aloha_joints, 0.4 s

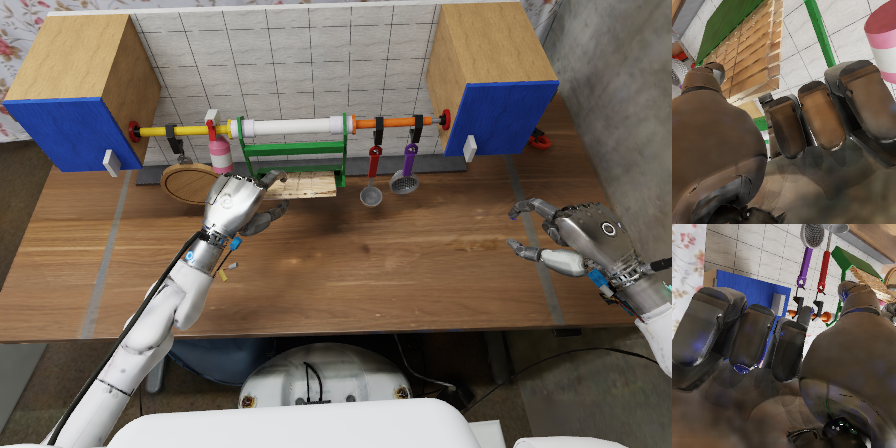R joints -100 -31 47 -112 -24 52 4, 372 -336 288, 52 55 -66, -81 6 -58, 34, tips -47 -143 241, -43 -185 240, -19 -147 138, 2 -149 134, 22 -156 126. L joints 69 36 17 -114 68 -5 21, 520 66 218, 68 -42 -60, 67 1 74, 34, tips -74 146 226, -72 189 227, -35 155 128, -17 158 123, 1 165 116. Camera 19 -17 903, 52 -2 -85, -5 -100 0
[1.205, 0.621, 0.289, -1.994, 1.182, -0.081, 0.372, 0.36, -0.074, 0.146, 0.226, -0.072, 0.189, 0.227, -0.035, 0.155, 0.128, -0.017, 0.158, 0.123, 0.001, 0.165, 0.116, -1.753, -0.541, 0.813, -1.953, -0.427, 0.913, 0.076, 0.37, -0.047, -0.143, 0.241, -0.043, -0.185, 0.240, -0.019, -0.147, 0.138, 0.002, -0.149, 0.134, 0.022, -0.156, 0.126]

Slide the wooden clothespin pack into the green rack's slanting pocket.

[1.341, 0.666, 0.210, -2.193, 1.167, -0.037, 0.298, 0.39, -0.074, 0.146, 0.226, -0.072, 0.189, 0.227, -0.035, 0.155, 0.128, -0.017, 0.158, 0.123, 0.001, 0.165, 0.116, -1.753, -0.541, 0.813, -1.953, -0.427, 0.913, 0.076, 0.39, -0.047, -0.143, 0.241, -0.043, -0.185, 0.240, -0.019, -0.147, 0.138, 0.002, -0.150, 0.134, 0.022, -0.156, 0.126]
